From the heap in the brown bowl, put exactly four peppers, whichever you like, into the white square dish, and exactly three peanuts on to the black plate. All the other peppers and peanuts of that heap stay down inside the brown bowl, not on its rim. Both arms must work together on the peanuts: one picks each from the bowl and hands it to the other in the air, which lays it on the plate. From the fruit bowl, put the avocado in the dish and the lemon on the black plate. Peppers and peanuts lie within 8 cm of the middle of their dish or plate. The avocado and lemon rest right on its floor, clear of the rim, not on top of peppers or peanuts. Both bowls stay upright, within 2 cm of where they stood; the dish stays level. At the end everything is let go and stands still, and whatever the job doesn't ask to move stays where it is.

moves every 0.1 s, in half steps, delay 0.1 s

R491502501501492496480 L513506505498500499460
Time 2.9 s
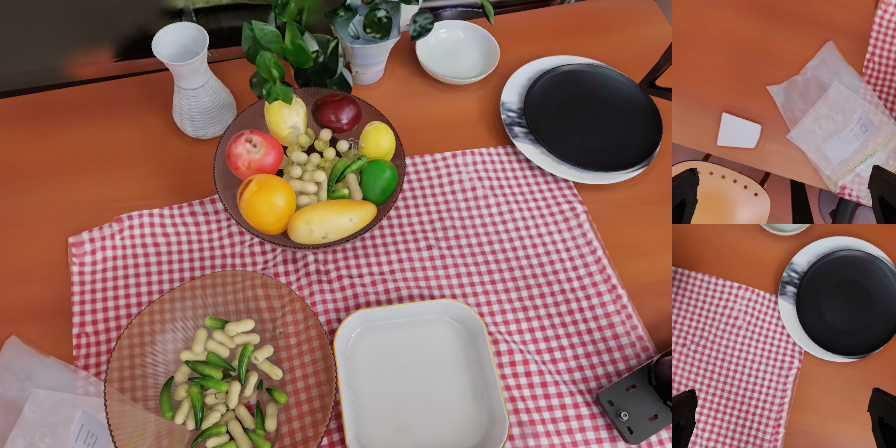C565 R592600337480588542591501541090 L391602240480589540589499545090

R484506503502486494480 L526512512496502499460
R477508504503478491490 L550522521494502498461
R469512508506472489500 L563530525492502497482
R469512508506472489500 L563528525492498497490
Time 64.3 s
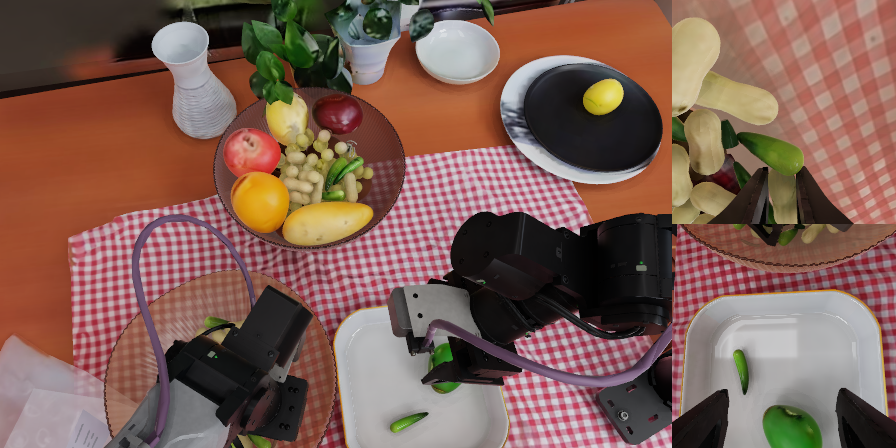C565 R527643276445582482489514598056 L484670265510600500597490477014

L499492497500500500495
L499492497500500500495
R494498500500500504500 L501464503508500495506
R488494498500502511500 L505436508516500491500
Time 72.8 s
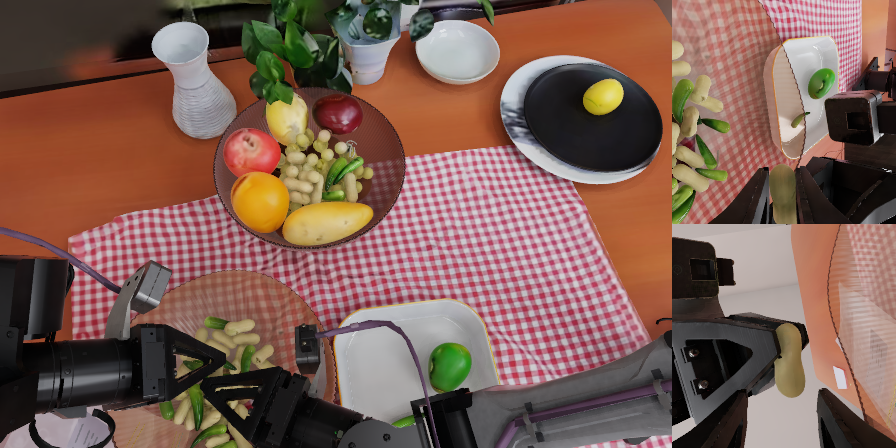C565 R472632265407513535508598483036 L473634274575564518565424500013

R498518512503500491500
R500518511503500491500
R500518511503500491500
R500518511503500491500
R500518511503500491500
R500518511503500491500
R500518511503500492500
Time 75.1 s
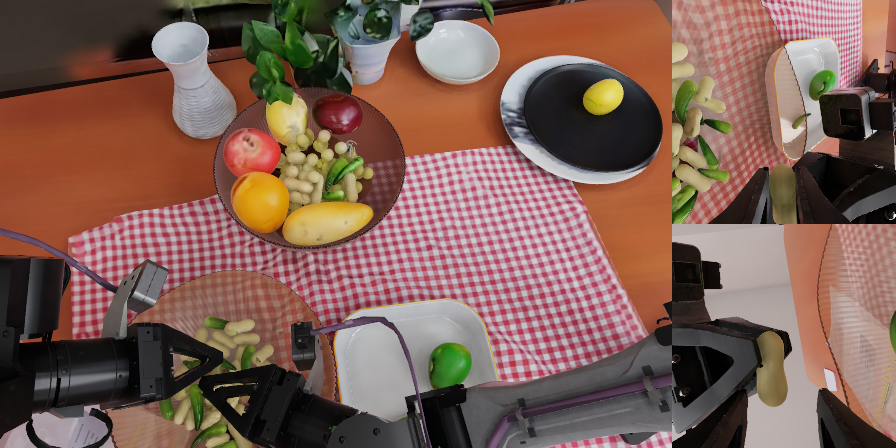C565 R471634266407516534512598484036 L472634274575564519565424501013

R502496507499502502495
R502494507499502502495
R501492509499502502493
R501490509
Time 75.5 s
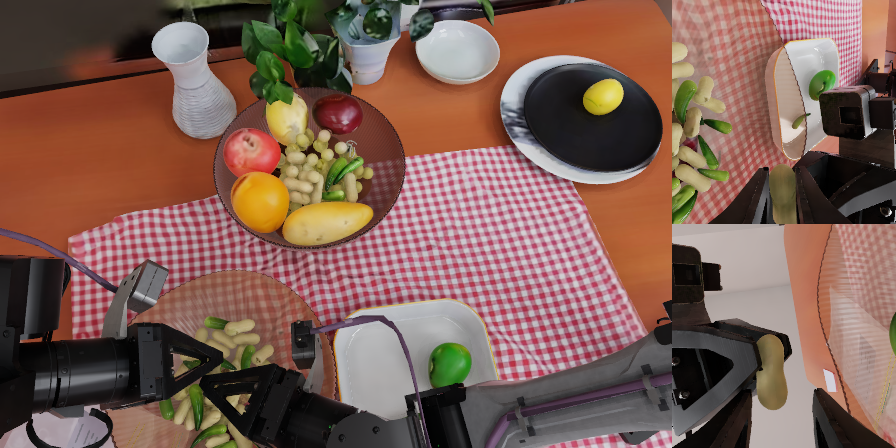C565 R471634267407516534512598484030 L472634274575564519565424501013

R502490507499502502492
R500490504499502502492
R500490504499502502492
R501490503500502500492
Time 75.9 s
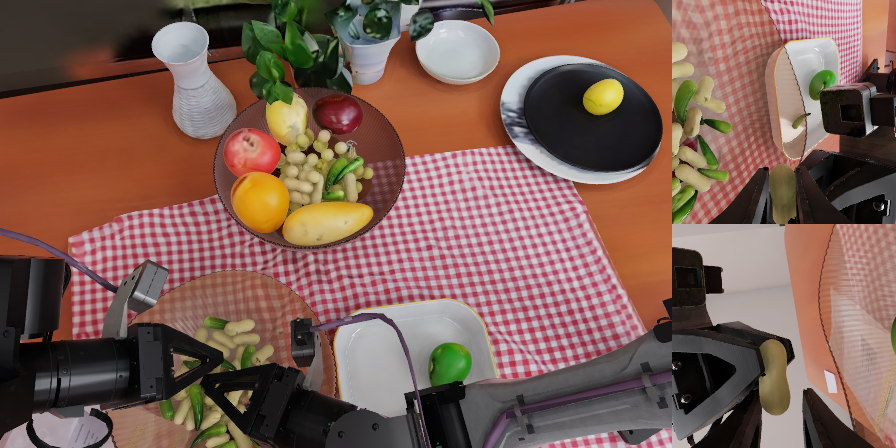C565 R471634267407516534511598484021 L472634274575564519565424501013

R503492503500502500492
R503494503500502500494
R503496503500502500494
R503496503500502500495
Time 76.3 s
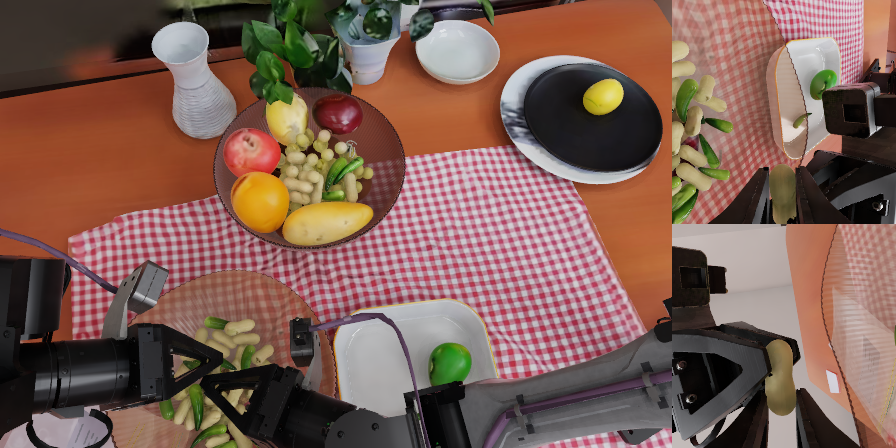C565 R471634267407516534511598484014 L472634274574564519565424501013

R503496503500502500495
R503496503500502500506
R503496503
R503496503
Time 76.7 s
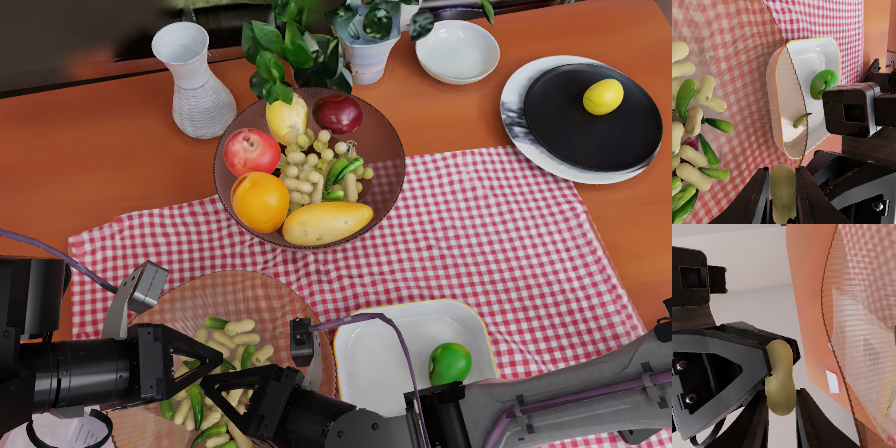C565 R471634267407516534511598484014 L472634274574564519565424501013

R503496503
R503496503
R503496503
R503496503
R503496503
R503496503
R503496503
R503498503
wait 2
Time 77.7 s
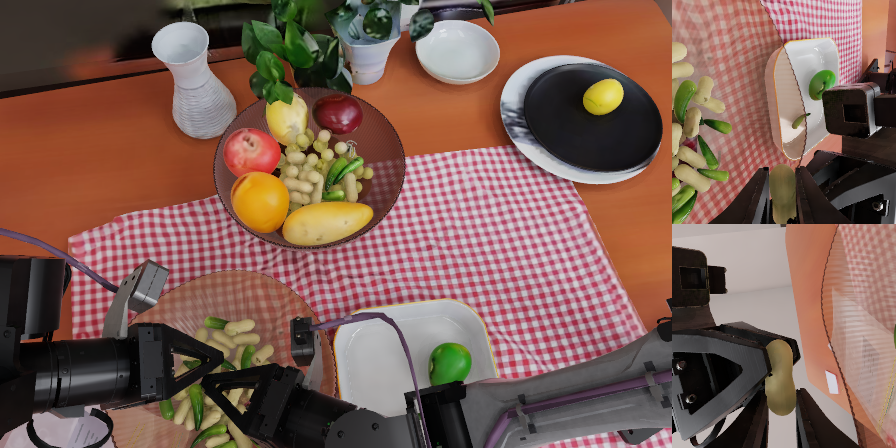C565 R471633267408516534511598485014 L472634274575564519565424501013

hold
L500500500500500500526
L500500500500500500526
L497500501500500500516
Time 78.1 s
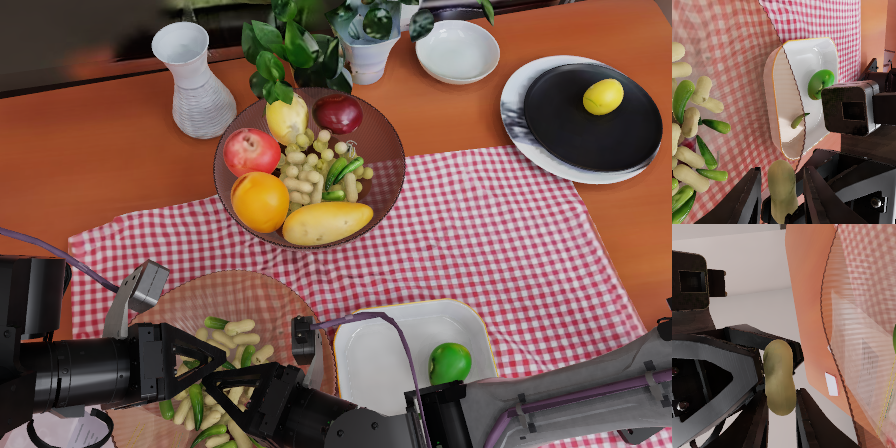C565 R471634268408517536512598485014 L472633274575563519564424500030

R500496489 L497502501
R500494489 L496502500
R500494489 L495504502
R512494479 L495504502
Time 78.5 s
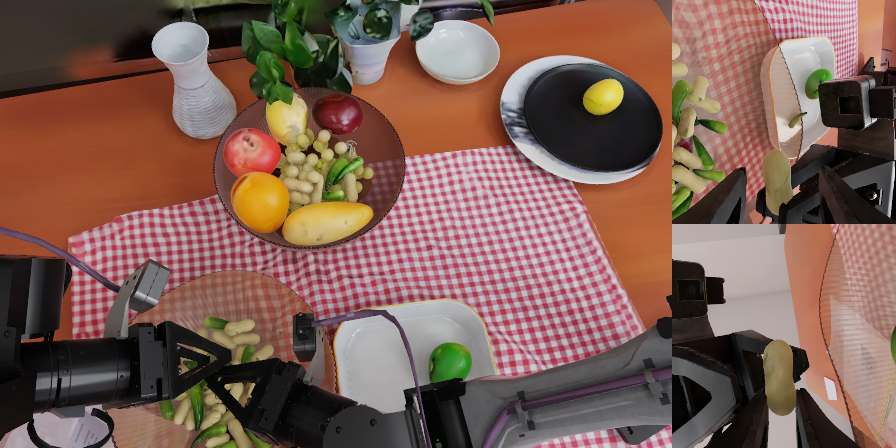C565 R471634269408517537512598485014 L473633274576563518564423500038

R524494469 L495504502
R550478469 L495504502
R565460469498494506500 L495504502
R574446474498494506500 L495504502
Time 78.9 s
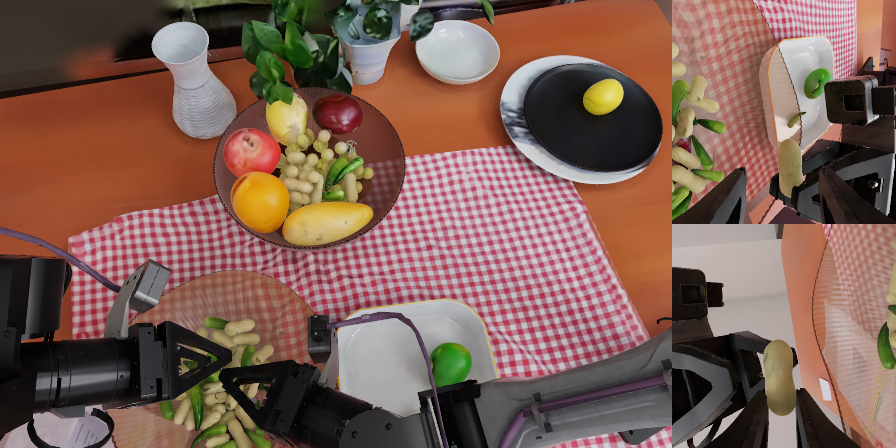C565 R477634268409518537513598485014 L473633274576562518563423500038

R575444487499494504500 L496506500498496506495
R574456495501494498500 L496508499497494509495
R577472501503494492500 L498510499494492511492
R555490495502492490500 L499508497495492509492
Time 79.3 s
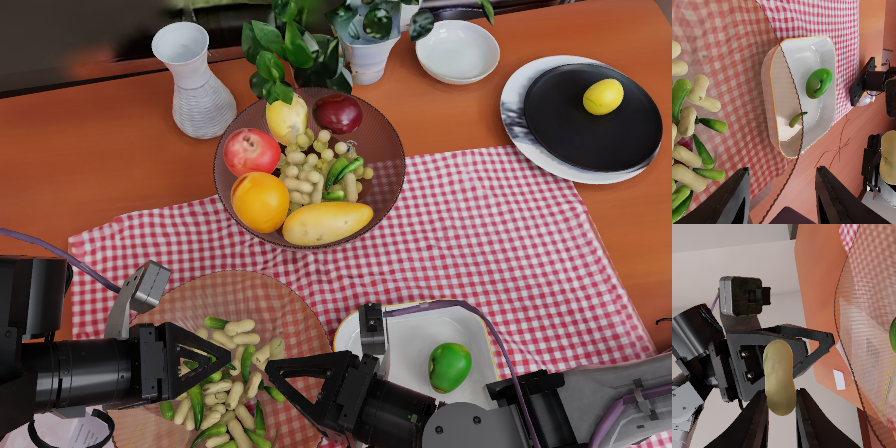C565 R488624269408515537510598485014 L473633274575563518564423501034

R550500508506490483500 L500508496491486512492
R551510523511488476500 L500510494488482515492
R561516536513486471500 L502514490485478518492
R545514527512486474500 L499512491486480516494
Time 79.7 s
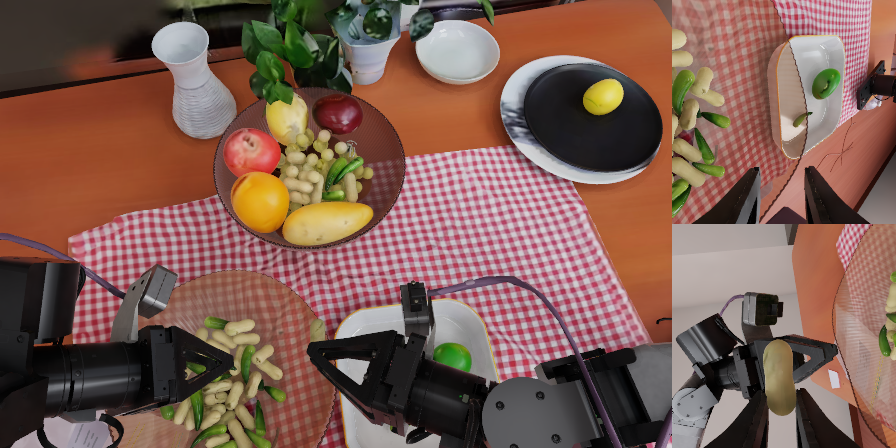C565 R500619273409518537514598486014 L474634273572567518568427507021

R542518524512482473500 L497516490485478518500
R542528524514478467500 L495518490482476519500
R553532537516478463500 L496520488482474521500
R542526524514478469500 L495516490484476520500
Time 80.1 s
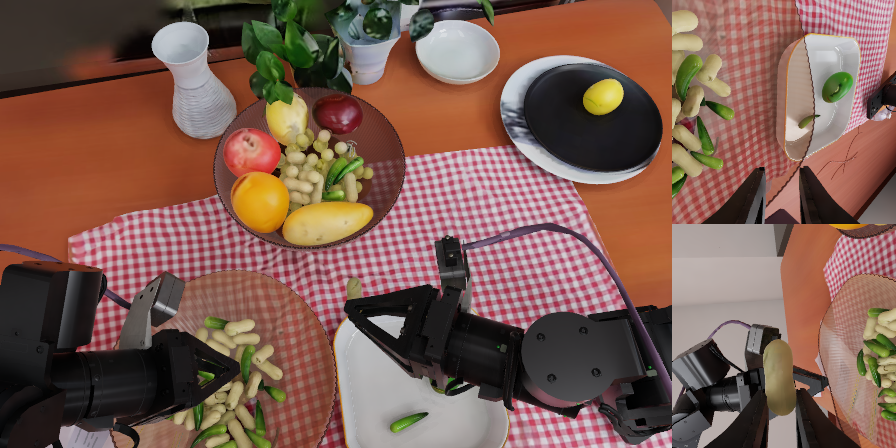C565 R508617283411525537524597492014 L476636271565573518572432516017

R540528519514476469500 L493516491482474519500
R543534522513474464500 L493518491482472521500
R551534534514476462500 L495516490482472521500
R541528522511478470500 L494510493487476519500
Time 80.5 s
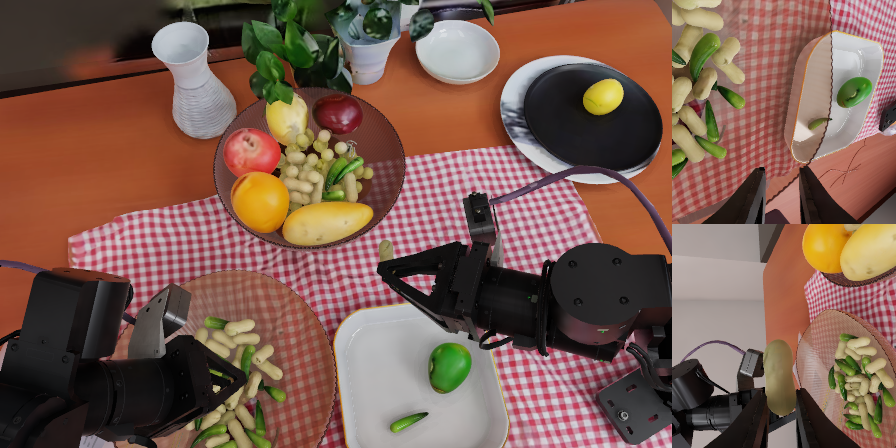C565 R517617292413533536535594498014 L477639268558580517575440528017

R539528516511474470500 L493508495487474519500
R539528521512474468500 L494508498486474520500
R550522533512474468500 L497508497485472522500
R535510520511476476500 L497504503489476519500
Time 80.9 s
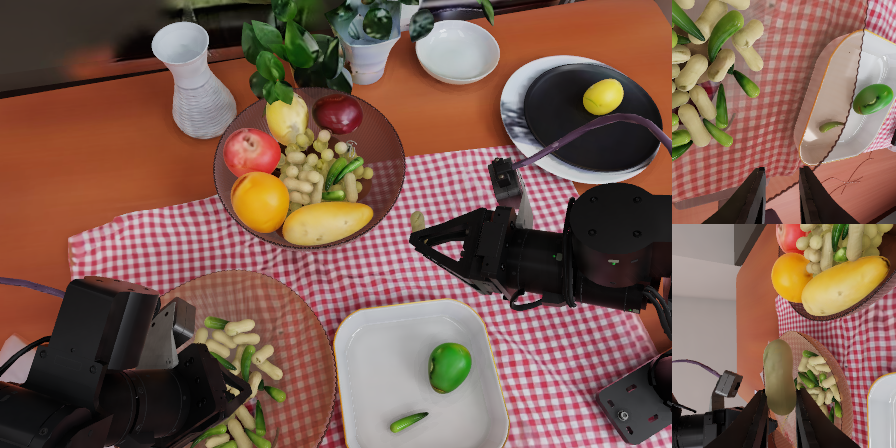C565 R526620301418544536549587504014 L478641266550585515576449539017

R532504518510472478500 L493510502486474520500
R533506521511470476500 L492516499483472522500
R542508537513472475500 L495524496478470524500
R528502521511474481500 L495524496482476521500
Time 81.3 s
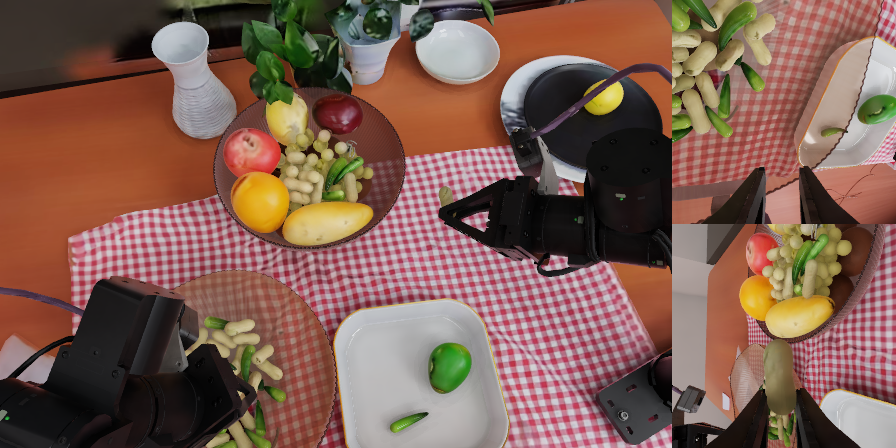C565 R535623310423553535560580510014 L479640264543589514576456549017

R526506516511472481500 L493524495482474521500
R528508521511470481500 L491524495481472523500
R539512538512472479500 L496524494480472525500
R526510529511474483500 L495522496483476522500
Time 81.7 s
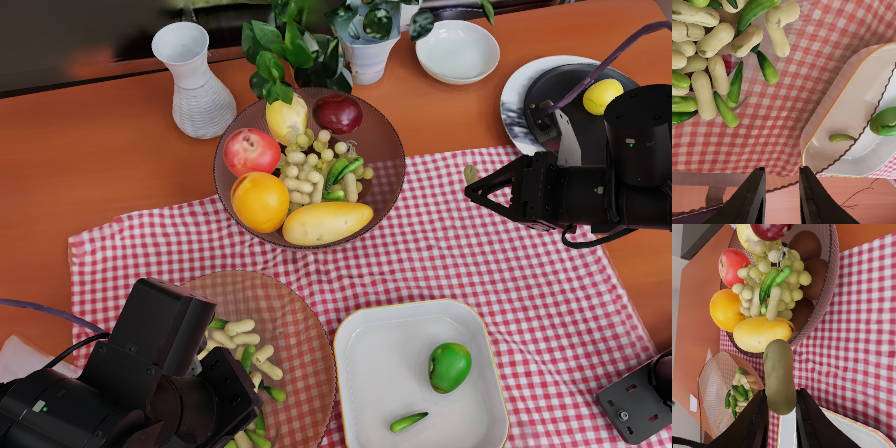C565 R542625316427559535567573516014 L481642263536593510574465557017

R521514523511472483500 L492524493483476523500
R524516528511470481500 L490524492480474525500
R533518542512472479500 L491526490480472527500
R522512534510476485500 L490526492483476523500
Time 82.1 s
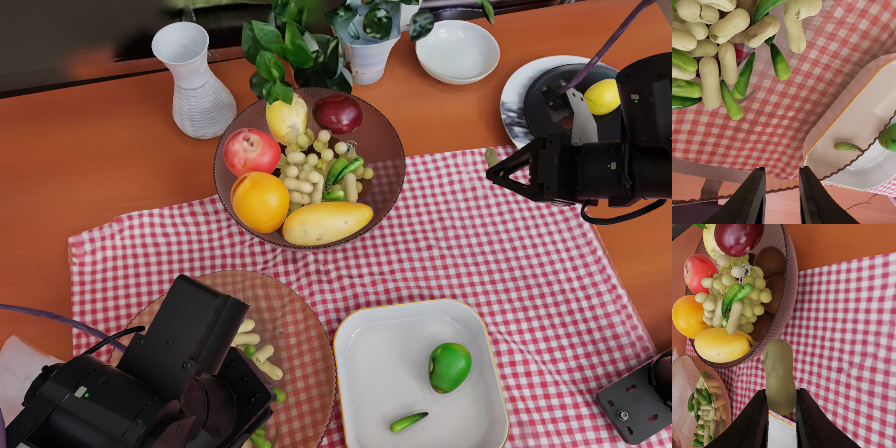C565 R551628324433566535574563522014 L482644262529596506571475566017

R521516529510474485500 L487530489480476525500
R524518534512474485500 L487532489480476527500
R533520549513474481500 L490536488477474528500
R522514538511476487500 L490532488480478525500
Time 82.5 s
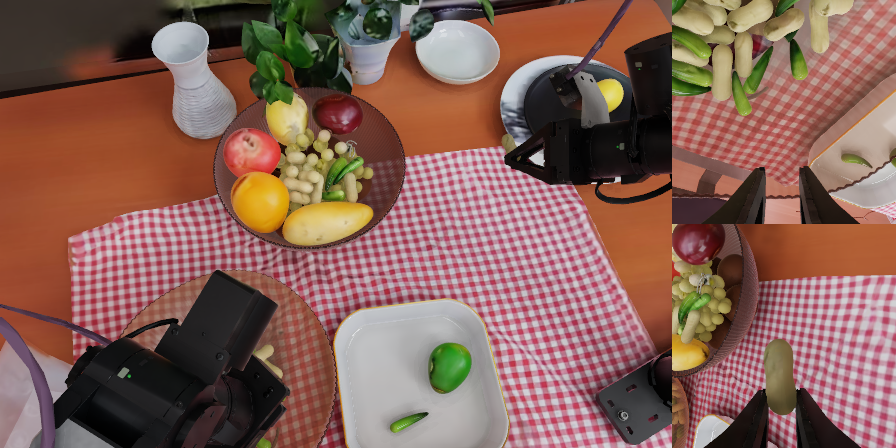C565 R559632331440572535580553528014 L483646260522598500567485573017

R520514537511474487500 L484546486480482527500
R523514541512474485500 L480560486477484528500
R531520554513476483500 L480574484474486529500
R521516542511478487500 L480564486478490526500
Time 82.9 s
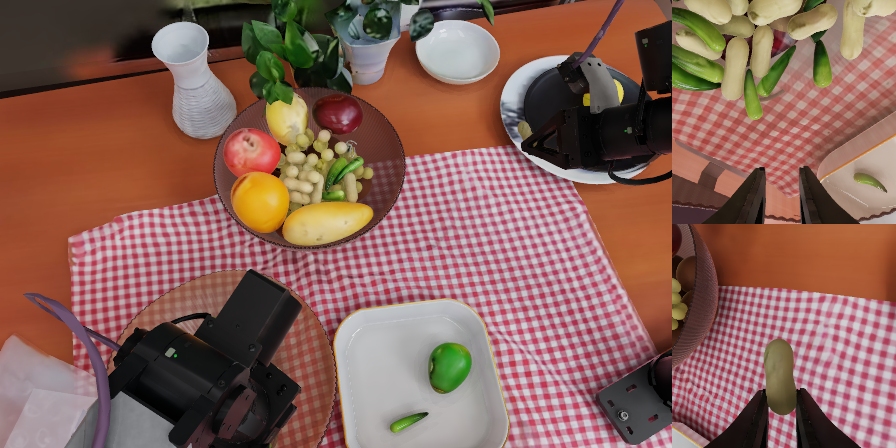C565 R568637340447577536584541535014 L484653258513599490562499579017

R521518542511478487500 L483538489486492520500
R525518548512478485500 L482514496493494514500
R537522563515478482500 L485504499495494513500
R526518550512482485500 L484506496495496513500
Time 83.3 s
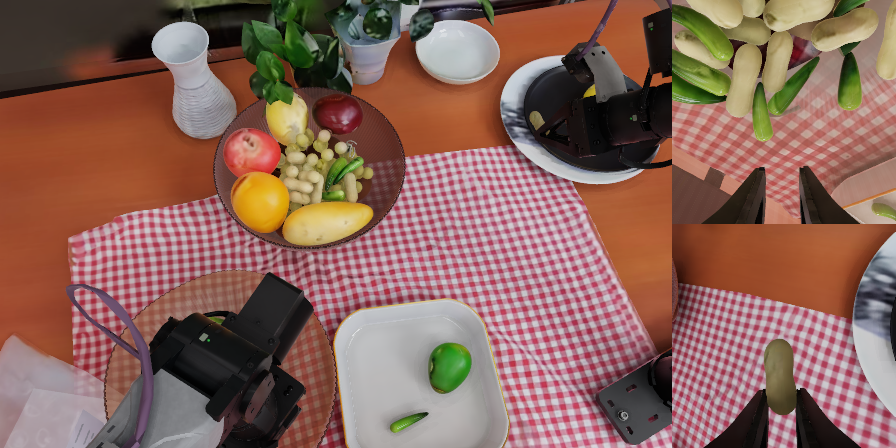C565 R574641346452580536585533541014 L484659257509598484560507580017

R527518553514480484500 L482510496495496513500
R529518560515480482500 L481512493495496513500
R539522572518482481500 L481512493495496513500
R529520560514484484500 L481512493495496513500
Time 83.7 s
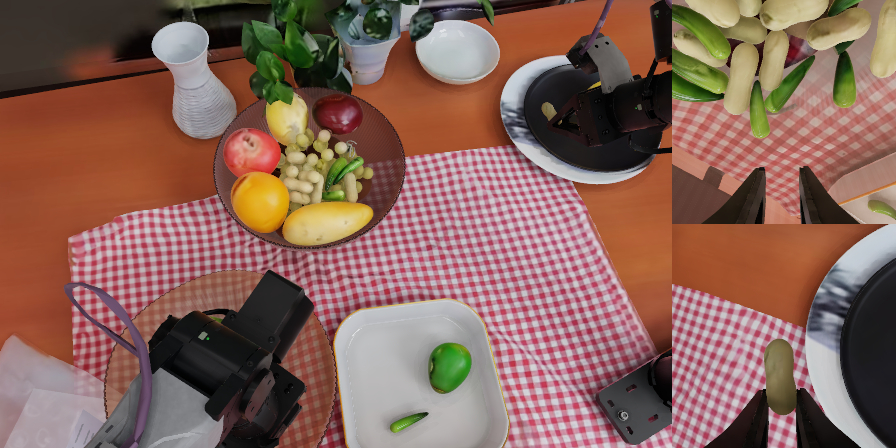C565 R582645355459583538586521547014 L484658258509598485560507580017

R529520560516482485500 L481512493495496513500
R531520565517482483500 L481512493495496513500
R540524577518482481500 L484512492496496511500
R530520564514484484500 L489510494495498509500
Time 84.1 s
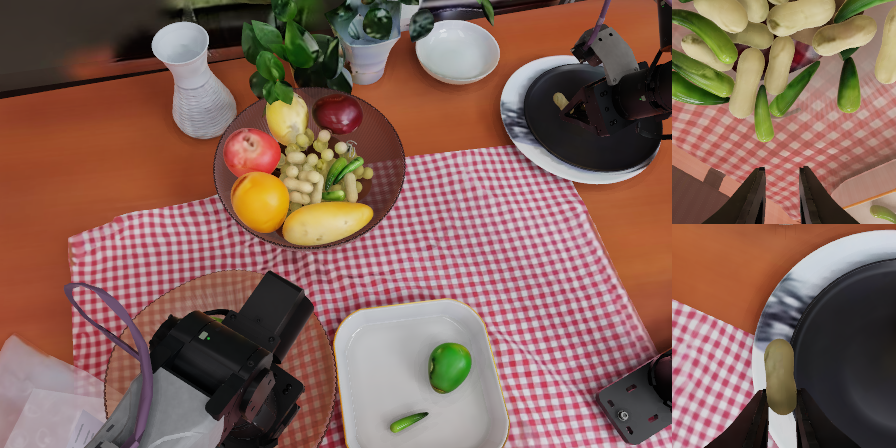C565 R589649361465585540585511551014 L483658258508599485559508580017

R527530559512484485500 L493506495496500505500
R526540557510484485500 L495504496
R533554561508484484500
R522544549504486489500
